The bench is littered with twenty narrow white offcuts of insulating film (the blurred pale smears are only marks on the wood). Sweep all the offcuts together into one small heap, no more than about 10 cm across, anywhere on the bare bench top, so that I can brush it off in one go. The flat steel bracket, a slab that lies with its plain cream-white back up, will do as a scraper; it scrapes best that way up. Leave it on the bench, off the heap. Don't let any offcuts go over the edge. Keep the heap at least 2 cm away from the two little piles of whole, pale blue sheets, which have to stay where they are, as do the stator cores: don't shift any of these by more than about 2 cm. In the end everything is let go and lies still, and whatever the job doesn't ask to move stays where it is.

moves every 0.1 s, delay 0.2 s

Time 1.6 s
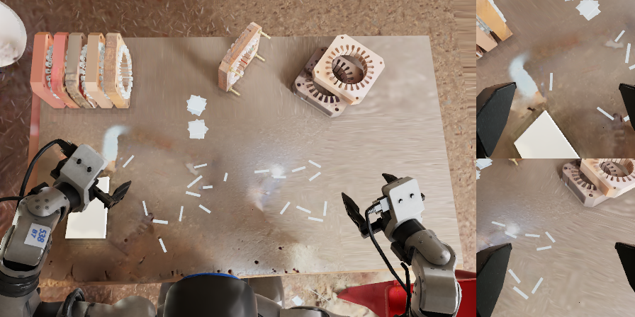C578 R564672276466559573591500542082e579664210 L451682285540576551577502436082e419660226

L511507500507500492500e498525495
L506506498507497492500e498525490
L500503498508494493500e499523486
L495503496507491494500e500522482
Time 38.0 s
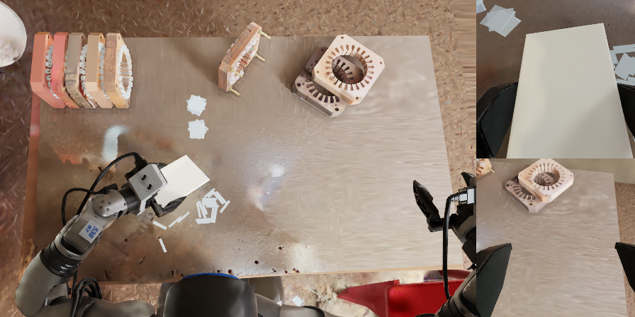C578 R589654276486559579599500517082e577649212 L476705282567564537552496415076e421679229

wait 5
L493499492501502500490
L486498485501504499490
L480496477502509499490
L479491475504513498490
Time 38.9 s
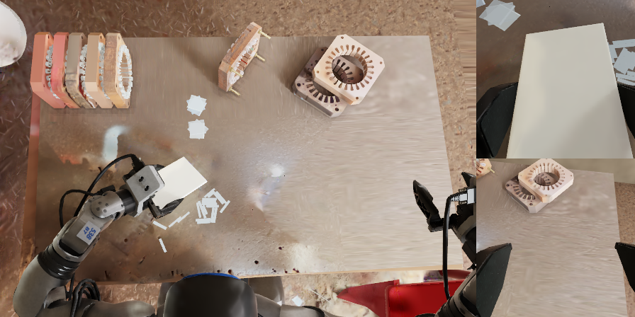C578 R589654276486559579599500517082e577649212 L472707279567565536551494414076e420678224

L483490483505511499490
L481490485505510500490
L477492480504512499490
L477497478502511500490
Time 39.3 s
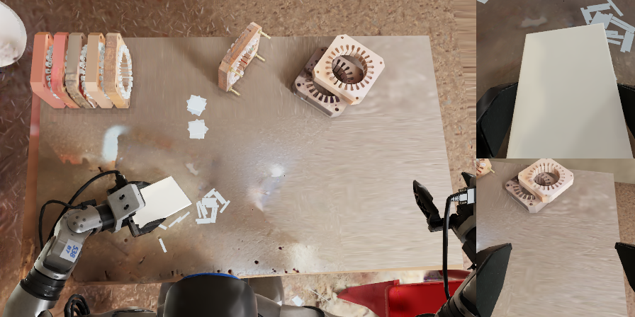C578 R589654276486559579599500517082e577649212 L466705271572563528540495408076e418675214

L475496479503510500490
L475497475502510500490
L476499476500507500490
L478503477500506500490
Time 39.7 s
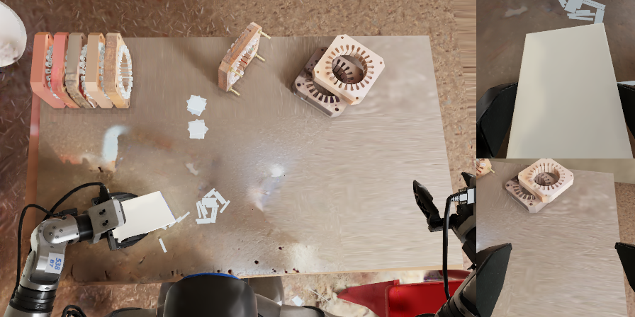C578 R589654276486559579599500517082e577649212 L457704262576562519527496404076e419676207

L479507476500505500490
L482512479e503494484
L487513483e501490488
L495512490
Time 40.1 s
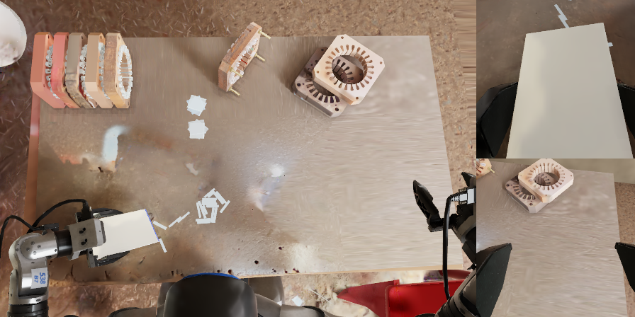C578 R589654276486559579599500517082e577649212 L449707254576563514521497402076e420678201

L502511496500498497490
L503512497498497497490
L502512498497498498490e499495500
L503507498498499498490e497491502
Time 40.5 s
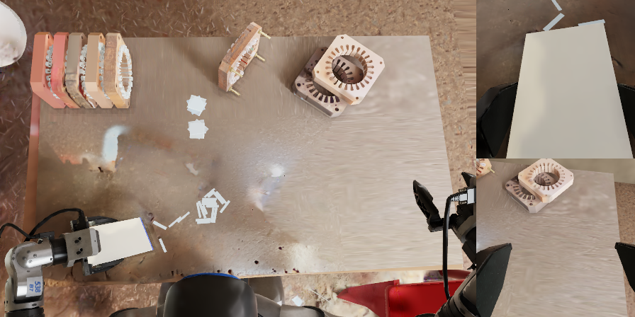C578 R589654276486559579599500517082e577649212 L448710252576564515521499402076e420676199

L506504498497500498490
L508502499497499497490
L511502499497500498490
L514502499497500497490
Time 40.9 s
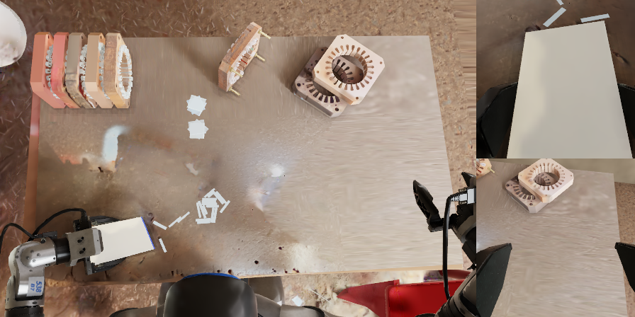C578 R589654276486559579599500517082e577649212 L449712252575564514519499402076e420674199

L517502500497500498490
L518502501497500498490
L518502501497499498490
L518502501497499497490
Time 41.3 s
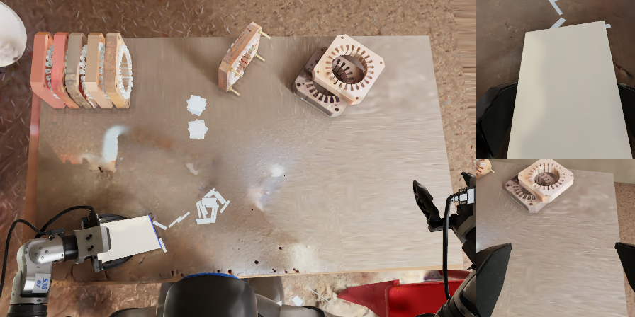C578 R589654276486559579599500517082e577649212 L453712253576564513518500402076e419674201

L518503501496498497490
L518503501496497498490
L518503501496497498490
L517503500496496498490
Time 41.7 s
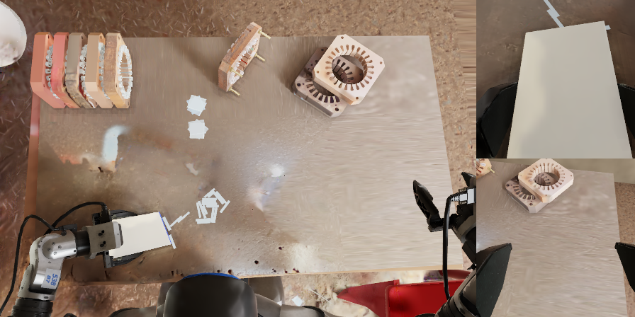C578 R589654276486559579599500517082e577649212 L458711255576564514518500402076e419673203

L517504500496496498490
L517504500496495498490
L517505500496494498490
L517505500496493498490
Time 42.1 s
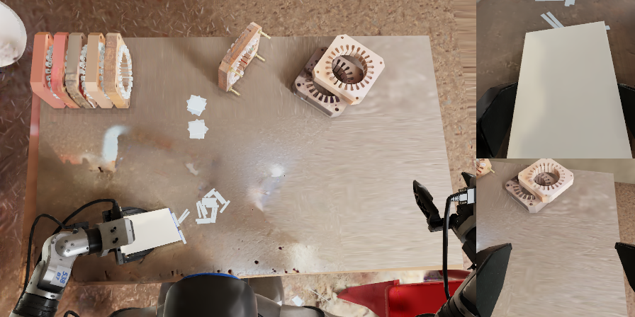C578 R589654276486559579599500517082e577649212 L464711257576563517521500402076e418673204

L517505499496493499490e499495506
L517506499496493499490e498495506
L517507499495492499490
L516507499495491498490
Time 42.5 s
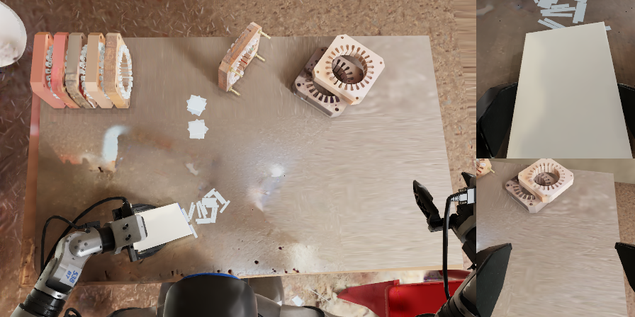C578 R589654276486559579599500517082e577649212 L469711260575563523528501404076e418672206

L515507498495490499490
L513507497494491499490
L512506497494492500490
L508506496494494500490
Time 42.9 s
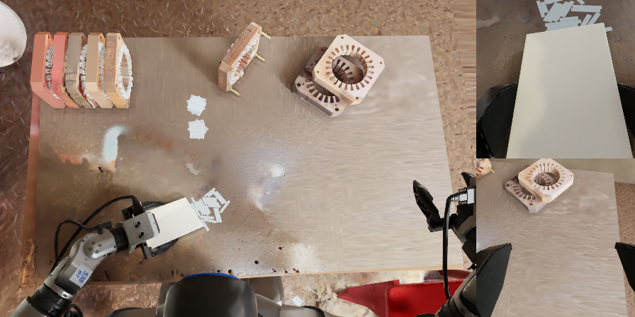C578 R589654276486559579599500517082e577649212 L475711262573562530537501407076e418672209

L506505495495496499490
L504503494496498499490
L503501494496499499490e499492502
L497497493496502500490e499490498
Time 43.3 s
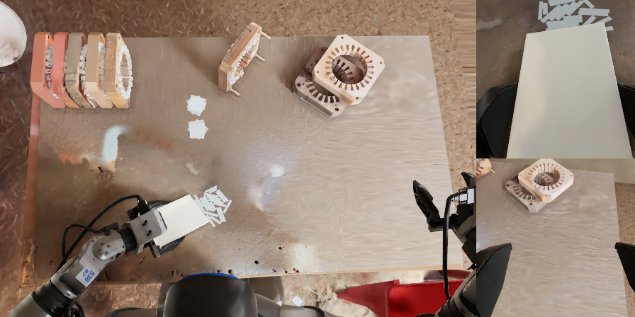C578 R589654276486559579599500517082e577649212 L476711263571562533542500409076e417671210

L492492493497505499490
L480487493498508499490
L473484492500511499490
L470485493501511500490
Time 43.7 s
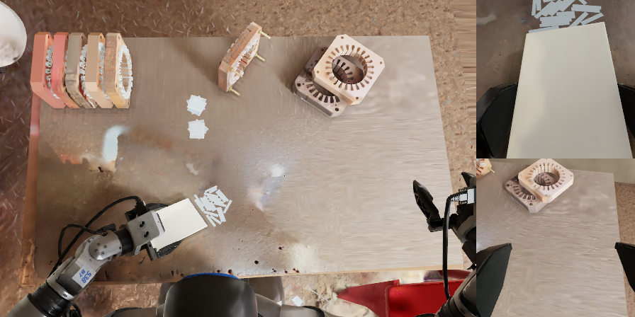C578 R589654276486559579599500517082e577649212 L472709259574563525535496407076e418669208

L475487494501510500490
L479493493500503500490
L482498492499497500490
L485501492498495499490
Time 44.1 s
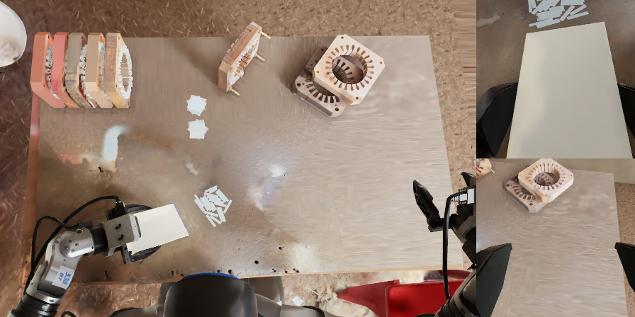C578 R589654276486559579599500517082e577649212 L465704258575563519526498403076e418670203

L488501494498496499490
L490501495498496499490
L492501495498496499490
L492502495498496499490
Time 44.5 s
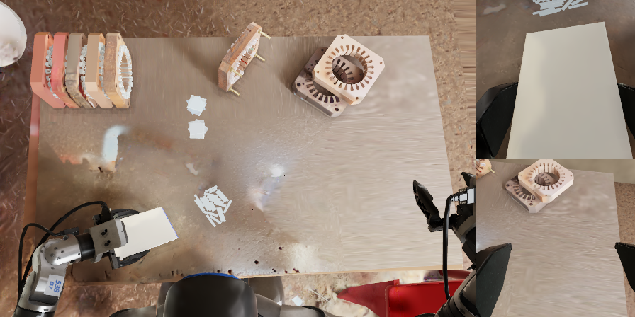C578 R589654276486559579599500517082e577649212 L460704256574563523531498405076e420671199

L492502495498496499490
L492502495498496499490
L496502495498497499490
L498502496
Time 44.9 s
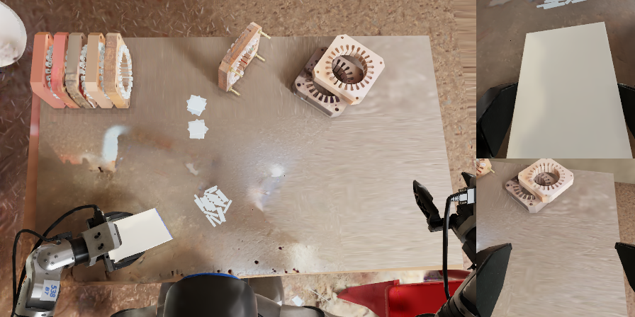C578 R589654276486559579599500517082e577649212 L457704255573563525534498406076e420672196

L500502497
L501502497
L501502497
L501502497
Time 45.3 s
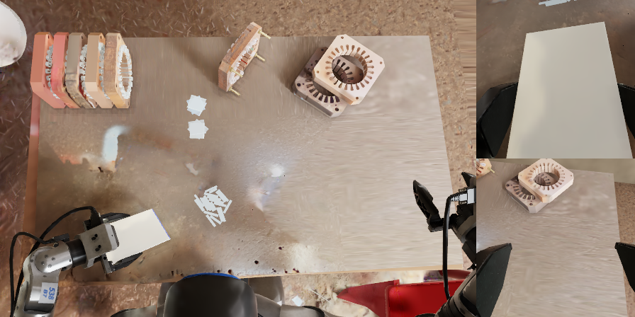C578 R589654276486559579599500517082e577649212 L457704255573563526535498406076e421672196

L501501497
L501501498
hold
hold
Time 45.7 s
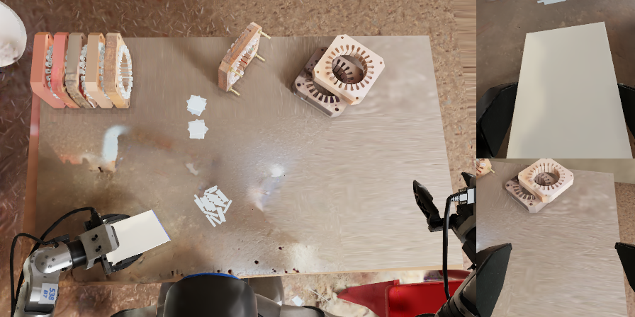C578 R589654276486559579599500517082e577649212 L457705254573563525535497406076e421672195

hold
L500506499500500501490
L500511499
L499513500501501502490
L499508501
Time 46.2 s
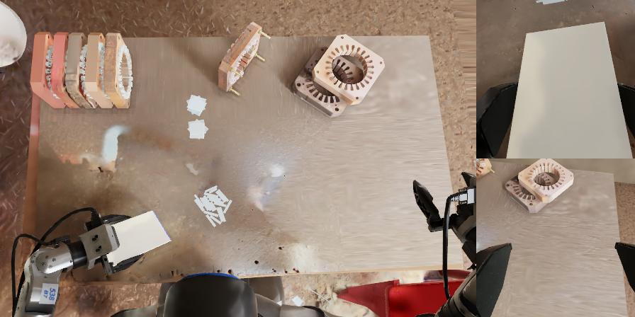C578 R589654276486559579599500517082e577649212 L457706254574563525536496407076e421672195

L499507502
L500507501
L499508501
L499507501
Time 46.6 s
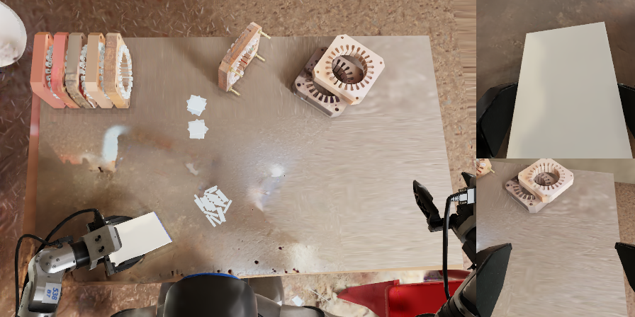C578 R589654276486559579599500517082e577649212 L457709254573563525535496406076e421673195

L499506502
L500505501
L500504501
L500502501
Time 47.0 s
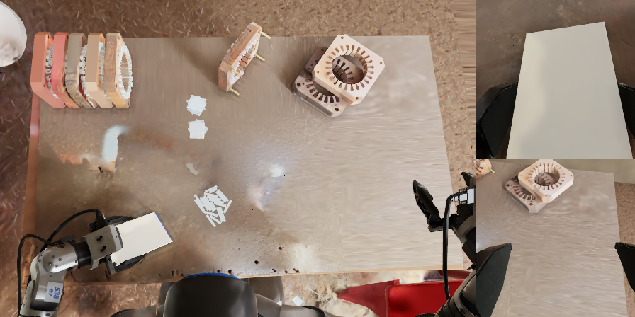C578 R589654276486559579599500517082e577649212 L457711254573563525535496406076e421674196

L499502501
L499502501
L499502501
L499502500
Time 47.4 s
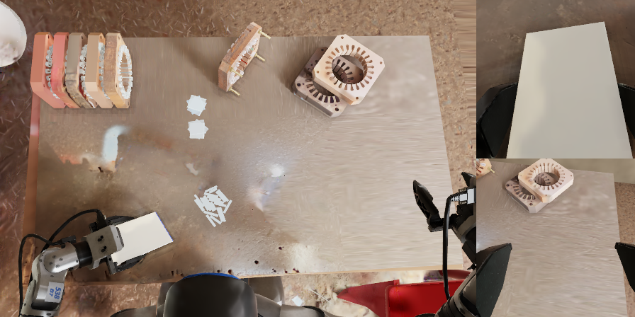C578 R589654276486559579599500517082e577649212 L457711254574563525535497406076e421674196

L499501500
hold
L499501500500500501514
L499501500500500501506
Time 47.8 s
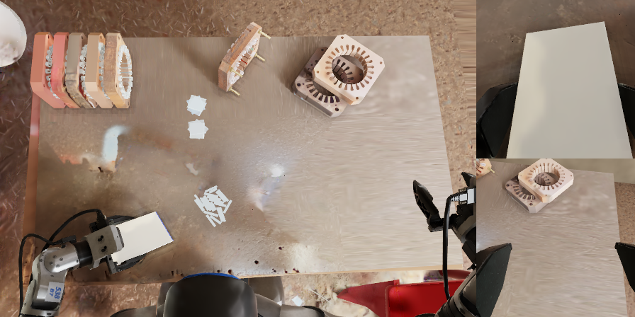C578 R589654276486559579599500517082e577649212 L457712254573563525535497406077e421674196

hold
hold
hold
hold
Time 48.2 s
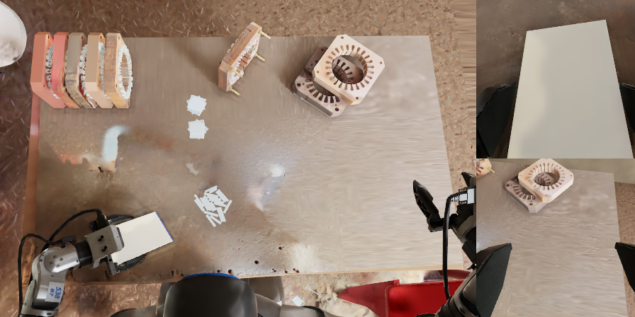C578 R589654276486559579599500517082e577649212 L457712254573564525535498406081e421674196

L500491500
L500482500
L498471499
L494466498
L487462496
L481459494
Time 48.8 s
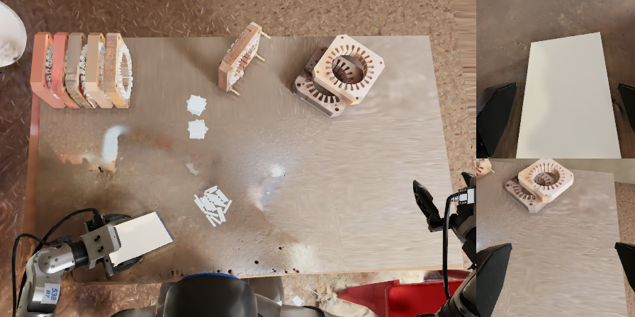C578 R589654276486559579599500517082e577649212 L456704254572564525534498406081e421672195

L485472497
L492485499
L498495500
L499498500
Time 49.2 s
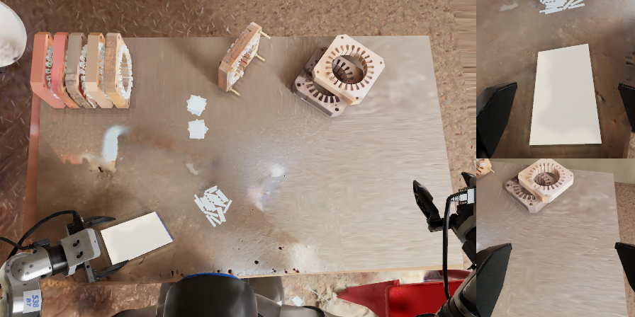C578 R589654276486559579599500517082e577649212 L451694252572564525534498406081e421669194

hold
hold
hold
hold
hold
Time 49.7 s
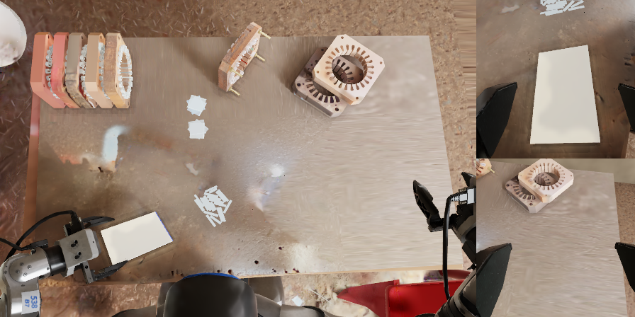C578 R589654276486559579599500517082e577649212 L451694252573564525534498406081e421669194

hold
hold
hold
hold
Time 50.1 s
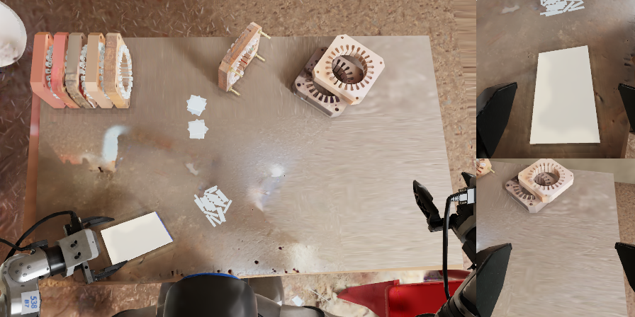C578 R589654276486559579599500517082e577649212 L451694252573564525534498406081e421669193

hold
hold
hold
hold
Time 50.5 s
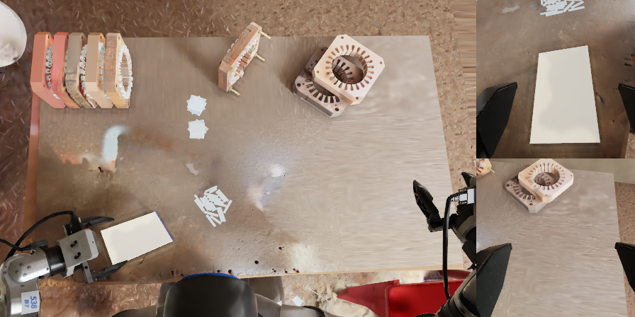C578 R589654276486559579599500517082e577649212 L451694252573564525534498406081e421669193

done
